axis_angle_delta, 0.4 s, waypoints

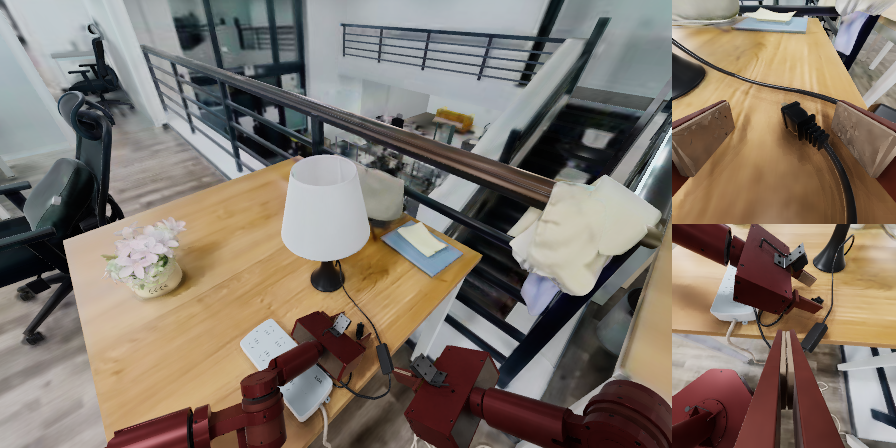R 525 -119 124, 50 55 -67, 74 -67 0, 0. L 673 -42 32, 65 -58 -50, -67 -75 0, 74. Base. Camera 311 0 647, 78 0 -63, 1 -100 1

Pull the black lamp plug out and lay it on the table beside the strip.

right position: 0.0 0.0 0.0; rotation: 0.51 -0.83 0.24 0.1
left position: -0.5 0.4 2.0; rotation: 0.63 -0.12 -0.77 0.2
